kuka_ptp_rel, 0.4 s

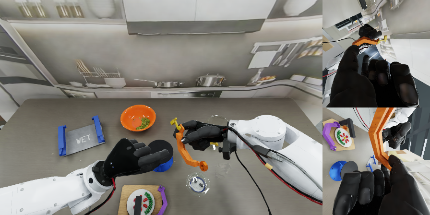R joints -54 -38 40 -88 46 4 42, 422 -80 267, -45 85 28, -55 -50 67, 10, tips -14 -138 173, -16 -164 171, -13 -137 112, 1 -131 102, 13 -132 90. L joints 44 -42 3 -96 56 16 65, 358 -22 264, 15 -91 -40, 24 -35 90, 30, tips -1 131 183, -3 176 182, 2 139 117, 13 138 106, 27 128 86. Camera 118 -33 696, 71 2 -70, 2 -100 -1

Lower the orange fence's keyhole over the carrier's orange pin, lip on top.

R: PTP_REL {A1 -0.62, A2 -1.79, A3 0.46, A4 0.10, A5 2.87, A6 1.16, A7 -0.54}
R: GRIP(0.0)
L: PTP_REL {A1 0.21, A2 -3.03, A3 -1.38, A4 5.42, A5 -0.36, A6 -1.01, A7 5.39}
L: GRIP(31.9)
